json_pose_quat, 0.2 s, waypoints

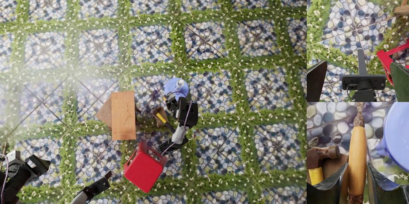R 283 -442 274, 74 12 -66, 9 -99 -9, 24. L 273 350 686, 46 -1 -89, 1 -100 2, 87. Camera 165 -240 1483, 15 -8 -99, -49 -87 0
{"right": {"position": [0.283, -0.442, 0.274], "rotation": [0.058, -0.910, -0.021, -0.410], "gripper": 0.024}, "left": {"position": [0.273, 0.350, 0.686], "rotation": [0.008, 0.972, 0.005, 0.235], "gripper": 0.087}}

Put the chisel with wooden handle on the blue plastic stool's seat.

{"right": {"position": [0.307, -0.484, 0.267], "rotation": [-0.012, -0.897, 0.027, -0.441], "gripper": 0.000}}
